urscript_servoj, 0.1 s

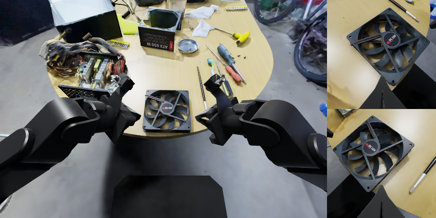R joints -19 38 53 -138 -38 -28 70, 391 -70 53, 41 53 -74, 69 -72 -13, 0. L joints 14 -43 -43 137 45 18 -66, 394 98 55, 40 -55 -73, -72 -69 12, 0. Torso joints 120. Base. Camera 219 25 407, 50 0 -87, 0 -100 0
servoj([-0.3233, 0.6651, 0.9172, -2.4110, -0.6597, -0.4874, 1.2163]) # right
rq_move(255) # right
servoj([0.2383, -0.7505, -0.7454, 2.3946, 0.7806, 0.3099, -1.1502]) # left
rq_move(255) # left
set_torso([0.120])
set_base([0.000, 0.000, 0.0000])

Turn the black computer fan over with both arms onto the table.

servoj([-0.3205, 0.6667, 0.9201, -2.4091, -0.6585, -0.4873, 1.2157]) # right
servoj([0.2338, -0.7593, -0.7469, 2.3905, 0.7806, 0.3094, -1.1484]) # left
set_base([0.000, 0.000, -0.0005])
